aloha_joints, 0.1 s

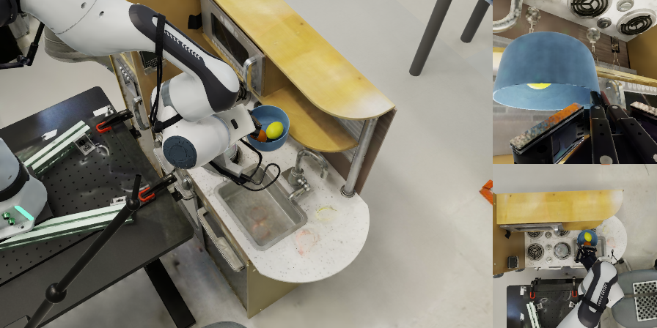R joints 4 17 -30 -132 98 130 -138, 581 -140 397, 68 44 -59, -54 84 0, 4. Camera 191 -794 1363, 28 46 -84, 86 -51 0
[0.065, 0.298, -0.526, -2.308, 1.710, 2.272, -2.405, 0.05]

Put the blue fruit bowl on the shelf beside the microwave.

[0.069, 0.317, -0.522, -2.287, 1.719, 2.274, -2.399, 0.00]
